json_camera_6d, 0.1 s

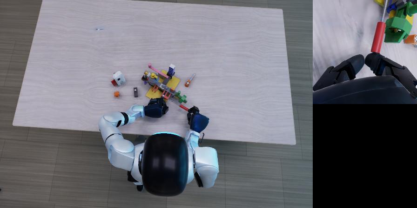R 177 47 981, -24 -34 91, 25 -93 -28, 0, tips -14 88 123, -12 94 122, -51 51 54. L 26 -18 982, 37 -69 63, 91 40 -9, 19, tips 1 69 126, 2 94 130, 43 43 56. Camera 996, 0 -23 -97
{"right": {"position": [0.177, 0.047, 0.981], "rotation": [-0.937, -0.161, -0.311, 0.252, -0.927, -0.277], "gripper": 0.000, "thumb": [-0.014, 0.088, 0.123], "index": [-0.012, 0.094, 0.122], "middle": [-0.051, 0.051, 0.054]}, "left": {"position": [0.026, -0.018, 0.982], "rotation": [0.194, -0.603, -0.774, 0.911, 0.404, -0.087], "gripper": 0.019, "thumb": [0.001, 0.069, 0.126], "index": [0.002, 0.094, 0.130], "middle": [0.043, 0.043, 0.056]}}

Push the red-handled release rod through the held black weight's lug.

{"right": {"position": [0.169, 0.043, 0.981], "rotation": [-0.937, -0.151, -0.314, 0.244, -0.928, -0.280], "gripper": 0.000, "thumb": [-0.014, 0.088, 0.122], "index": [-0.012, 0.094, 0.122], "middle": [-0.051, 0.051, 0.053]}, "left": {"position": [0.025, -0.018, 0.982], "rotation": [0.193, -0.603, -0.774, 0.911, 0.404, -0.088], "gripper": 0.000, "thumb": [0.001, 0.069, 0.126], "index": [0.002, 0.094, 0.130], "middle": [0.043, 0.043, 0.056]}}
